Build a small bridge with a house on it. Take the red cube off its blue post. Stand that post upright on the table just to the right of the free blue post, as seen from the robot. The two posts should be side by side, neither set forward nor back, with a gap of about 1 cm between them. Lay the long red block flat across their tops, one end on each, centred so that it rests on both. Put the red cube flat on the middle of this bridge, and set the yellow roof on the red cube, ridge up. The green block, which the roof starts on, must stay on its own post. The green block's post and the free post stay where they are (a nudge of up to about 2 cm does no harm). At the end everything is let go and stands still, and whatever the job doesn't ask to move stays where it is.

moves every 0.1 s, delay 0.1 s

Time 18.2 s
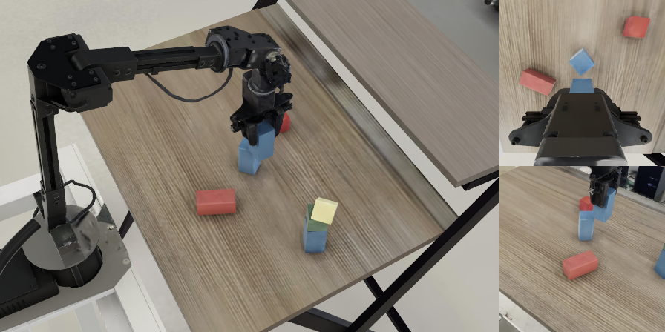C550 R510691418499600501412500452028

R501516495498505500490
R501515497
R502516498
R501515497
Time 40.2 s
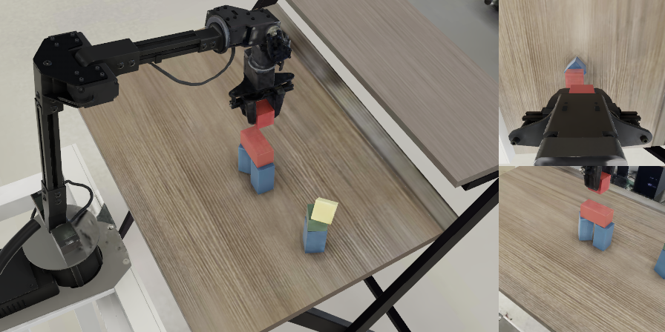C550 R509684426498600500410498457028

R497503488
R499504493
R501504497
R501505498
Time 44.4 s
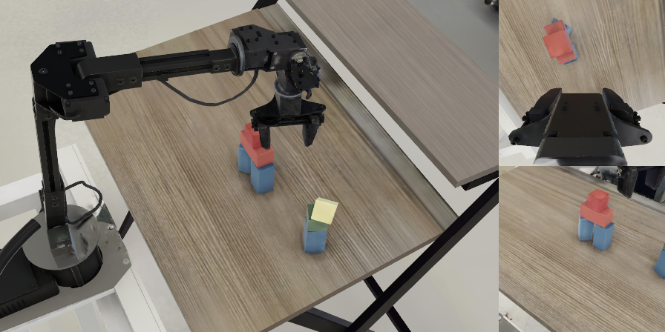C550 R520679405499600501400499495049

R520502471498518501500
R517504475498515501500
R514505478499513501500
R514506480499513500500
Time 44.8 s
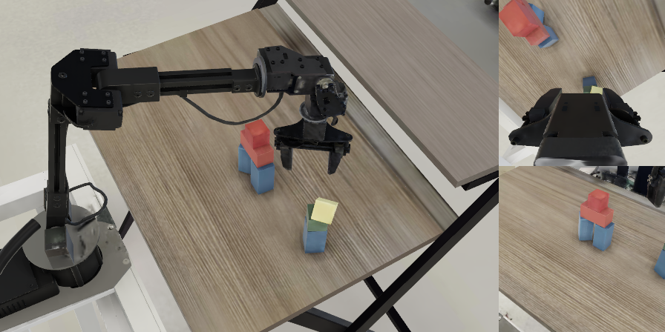C550 R527680395499600501401499515049

R513506482499511499500
R510504488499507499500
R507507491499507500500
R505509492499507501500
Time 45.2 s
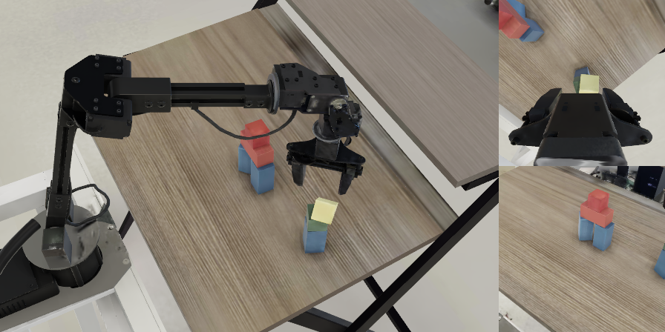C550 R529682391499600501403499525049

R504509493499506501500
R503508494499505501500
R502505496499504500500
R502505498
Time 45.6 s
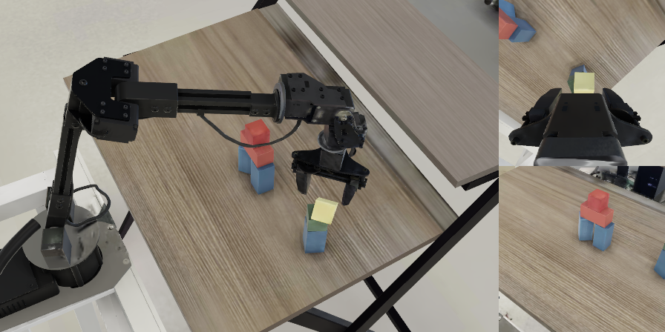C550 R531684389498600501405498531049

R501507499
R500508499
R499504499
R500500500
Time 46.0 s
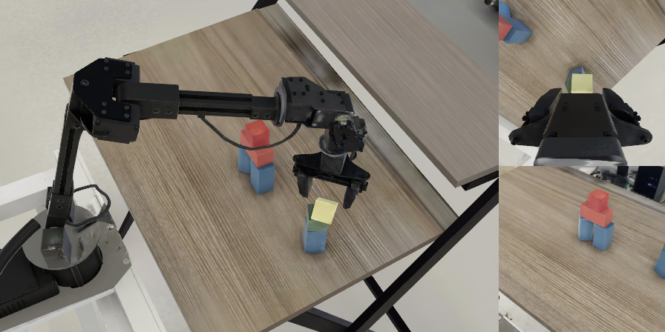C550 R531686389499600501405499532049

hold
hold
hold
hold
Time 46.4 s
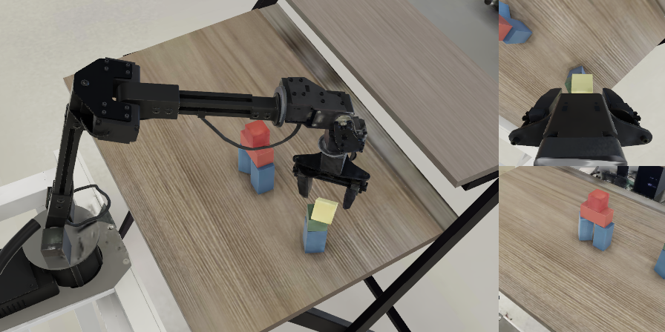C550 R531686389499600501405499532049

hold
R500507499
R500513499
R500512499
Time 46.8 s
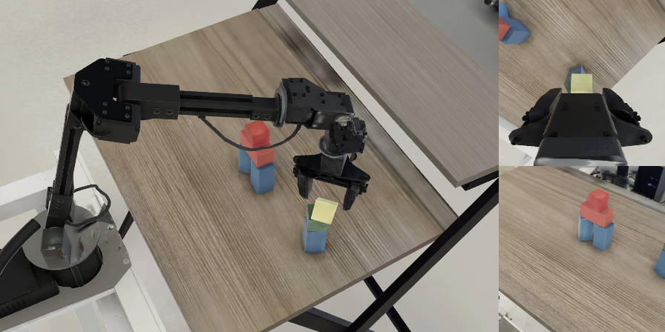C550 R531687388499600501406499533049

R500510499
R500508499
R500508499
R500508499
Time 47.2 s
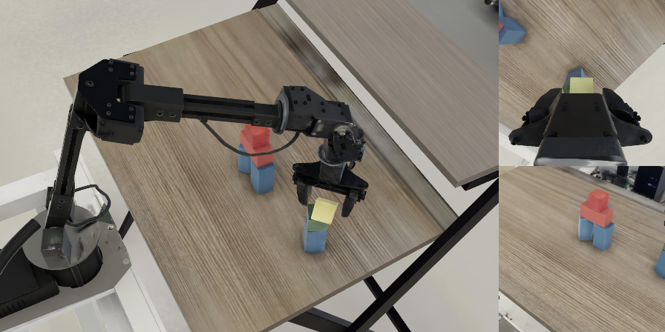C550 R531691388499600501406499533049

R500507499
R500506499
R500503500
R499501500
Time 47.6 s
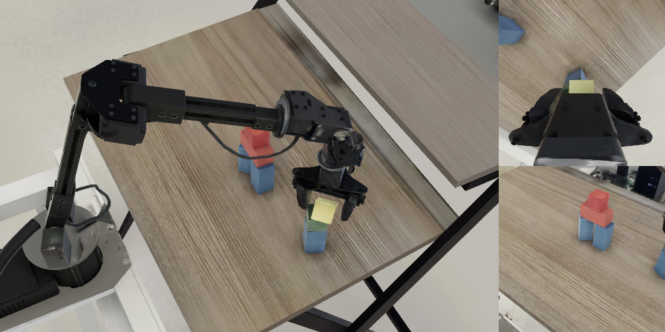C550 R531693388499600500406499533049

hold
hold
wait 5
R501500500500500500460
R501499501500500499460
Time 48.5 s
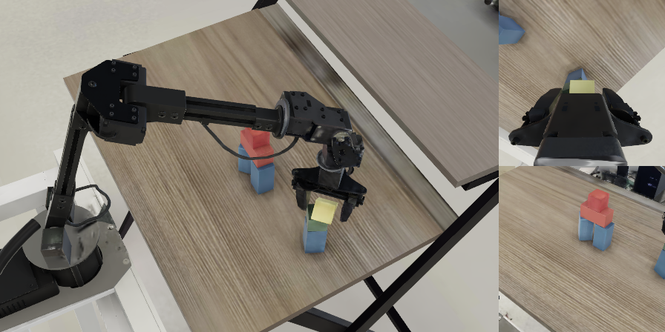C550 R531693388499600500406499533043

R500499500500500499464
R500499500500500500472
R500500499500500500472
R500500500500500500472
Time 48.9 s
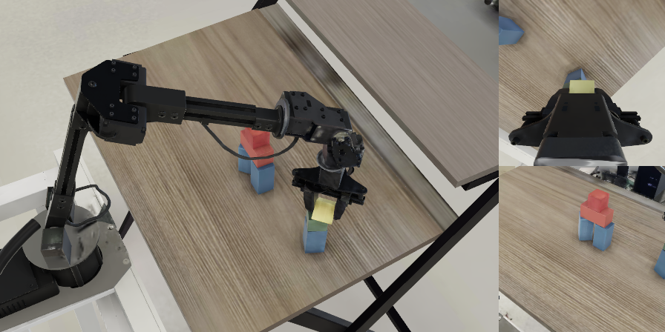C550 R531693388499600500406499533029

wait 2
R499488501500498500490
R499477503500496499490
R491477511500490500490
R485477519500484500490
R479480527500481501490
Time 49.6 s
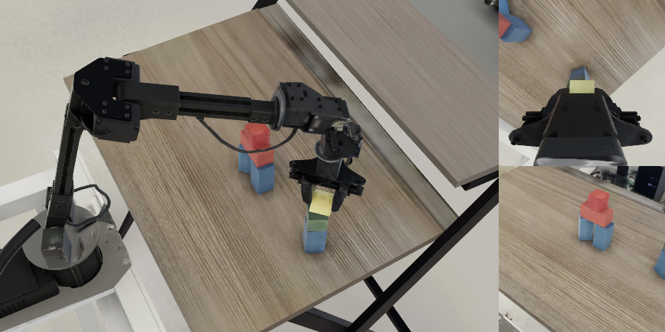C550 R529688390499600500404499527029

R479482530501480500490
R484488521501486500490
R483490522501486500490
R479489526501482501490
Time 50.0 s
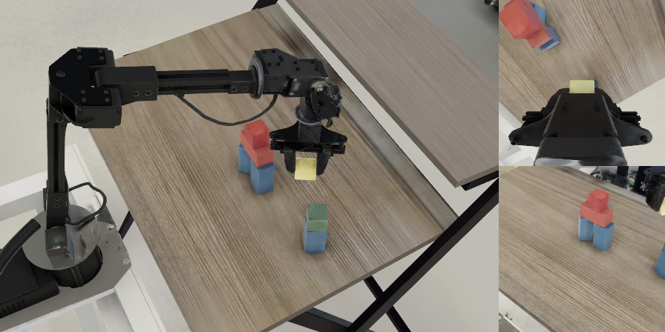C550 R524682399500600500400500506029

R483491522501486501490
R484491523501486500490
R480492525501483501490
R479493526501483501490
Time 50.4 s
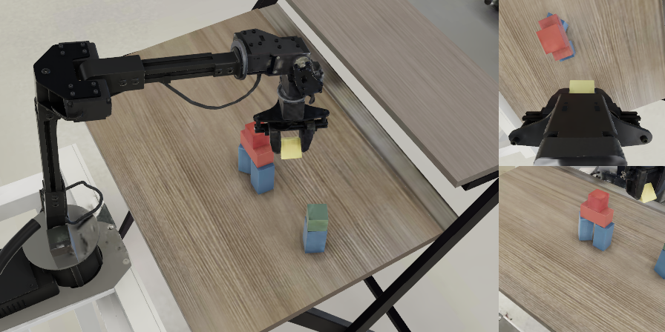C550 R517679409500600500401500483029

R481494524501485501490
R483496522501486500490
R485497522501487499490
R490498515501491500490
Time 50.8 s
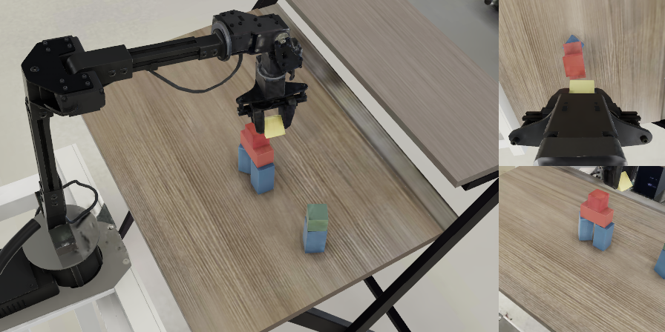C550 R512678416500600500405500468029

R491502511501492501490
R492506510501492501490
R492506510501492501490
R494503508501494500490
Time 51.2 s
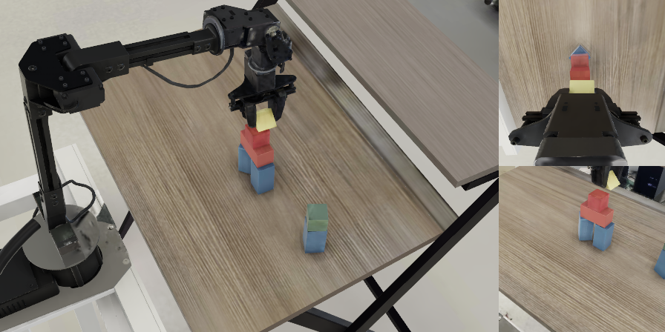C550 R509680420500600499409499459029

R497504505501497501490
R498505504
R498507503
R497508503
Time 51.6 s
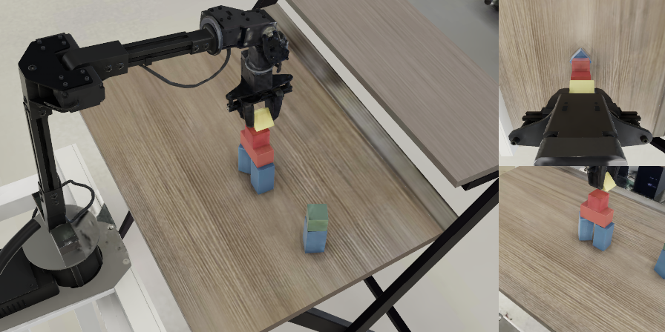C550 R509681421500600499410500457029

R498505503
R498502502
R499499502
R498499502
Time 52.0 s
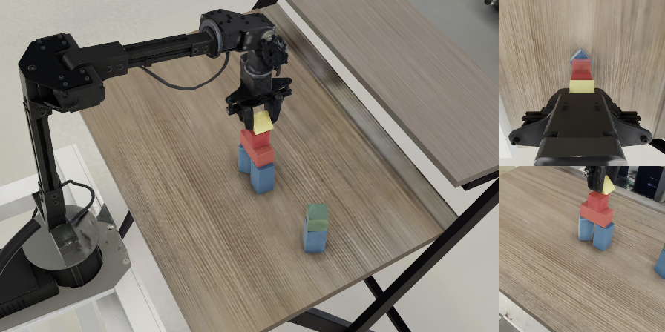C550 R508682421500600499410500457029

R498500502
R499500502
R499499503
R498500503
R499500502
R499500502
R499499503
R499499502
R498500502
R498500502
R499500502
R499499502
R498500503
R499499503
R498503503501498502490
R497507504
R497508505
R497507505
R498506505
R498506504
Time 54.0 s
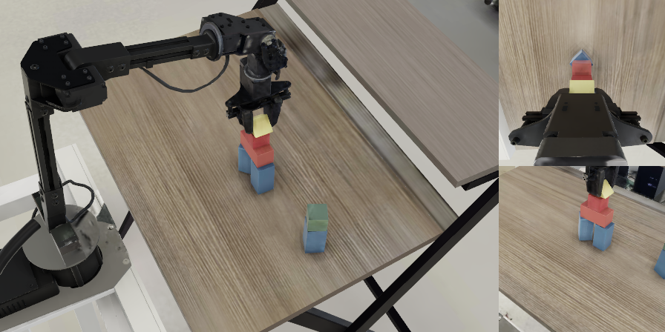C550 R508684421500600499410500456029

R498504502
R498501501
R498500501
R499500502
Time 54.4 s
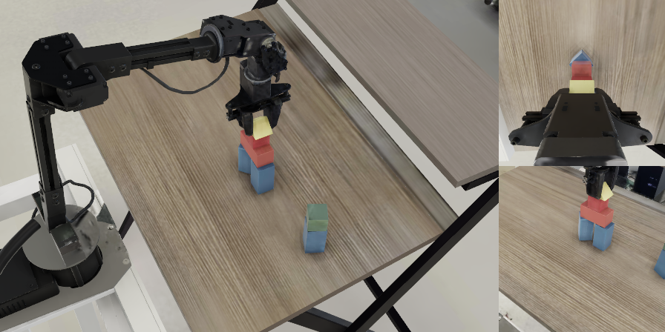C550 R508686422500600499410499456029

R499500502
R498500503
R498500503
R499500502
R499500502
R498500502
R498500502
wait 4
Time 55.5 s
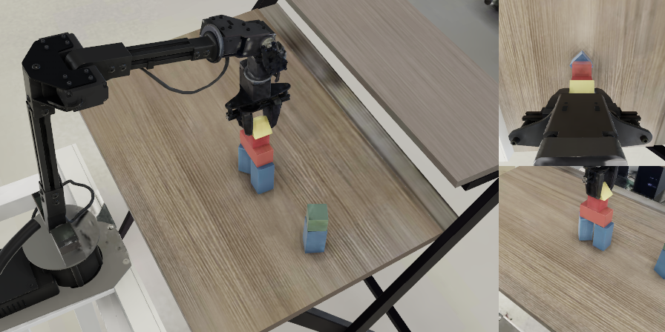C550 R508685422499600500411499455029

hold
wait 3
R500500500500500500523
R500500500499500500523
R500500500499500500518
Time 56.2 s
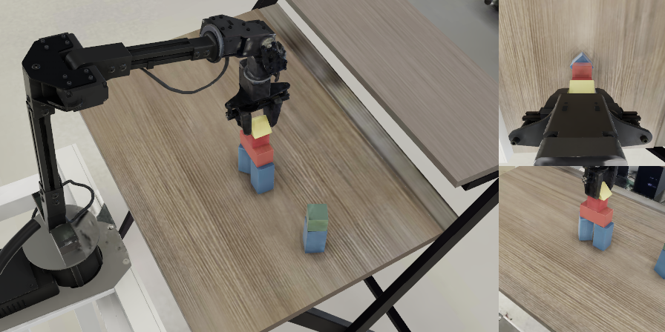C550 R508685422499600500411499455039

hold
hold
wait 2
R500490502501500499500
R500481502
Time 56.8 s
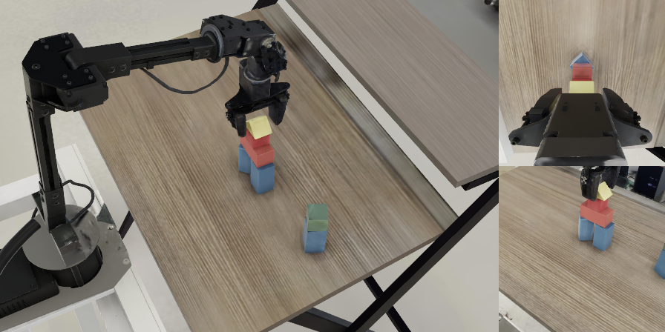C550 R508685422498600500411499455049

R499473501
R501468501500500498500
R500467500
R500469500
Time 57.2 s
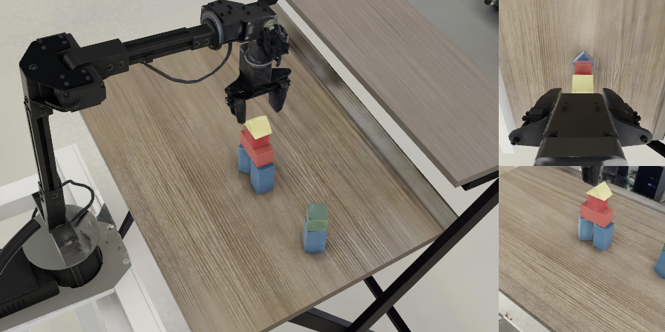C550 R508677422497600500411497455049

R500476500
R500481500
R500490499
R501497499
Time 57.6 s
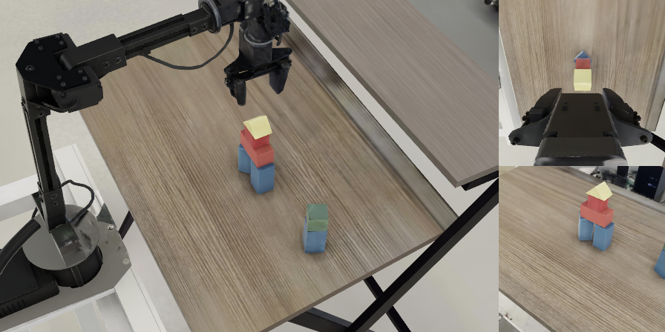C550 R508669422498600500411499454049

R501498498
R501498499
R500498499
R500498499
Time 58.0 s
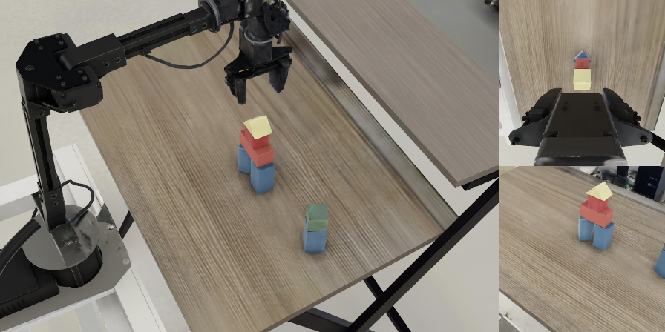C550 R508669422498600500411499454049

R500498499
R500498499
R500498499
R501498499
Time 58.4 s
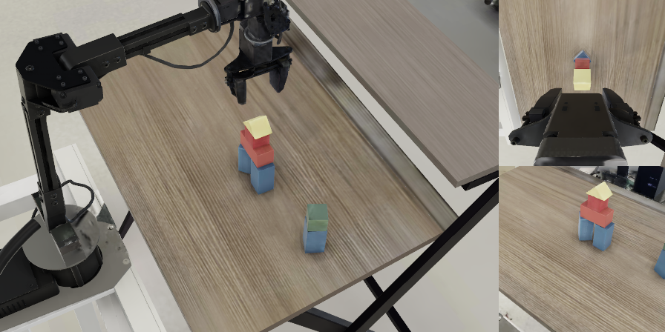C550 R508669422498600500411499454049

R500498499
R501498499
R501498499
R500498499
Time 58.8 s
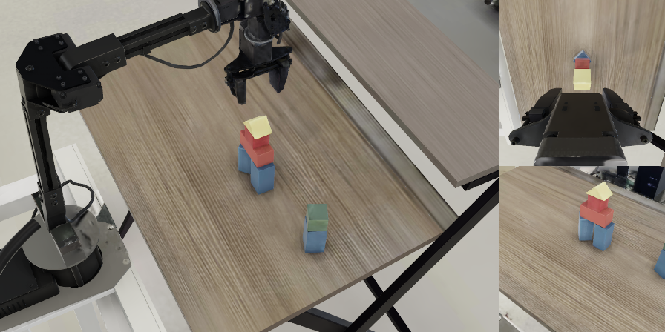C550 R508669422498600500411499454049

R500498499
R500498499
R501498499
R500498499
R500498499
hold
R500498499
R501498499
R500498499
R500498499
R500498499
done
